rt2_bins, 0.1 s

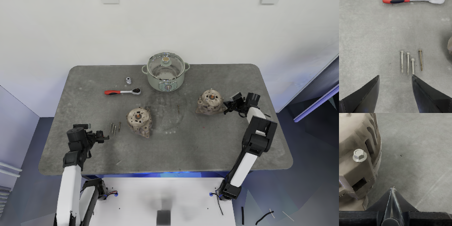R 504 -366 57, 64 47 -61, 59 -81 0, 0. L 259 334 157, 74 4 -68, 5 -100 0, 39. Camera -107 -16 979, 50 -1 -86, 0 -100 1

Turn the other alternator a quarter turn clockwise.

0 128 128 128 128 128 128 255 128 128 128 128 128 128 139
